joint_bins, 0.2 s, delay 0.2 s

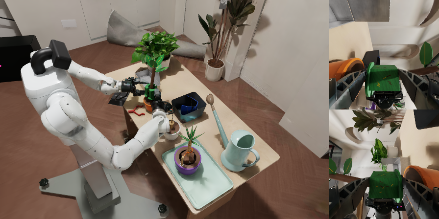R joints -64 -64 47 -71 116 39 15, 486 57 146, 37 93 -1, -1 0 -100, 68. L joints 83 -34 -41 -102 -137 -10 -26, 466 134 146, 87 -49 0, 0 0 100, 68. Camera 83 -829 1082, 31 59 -74, 89 -46 0

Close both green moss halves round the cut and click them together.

128 128 127 128 127 129 129 177 127 128 129 128 128 129 130 176
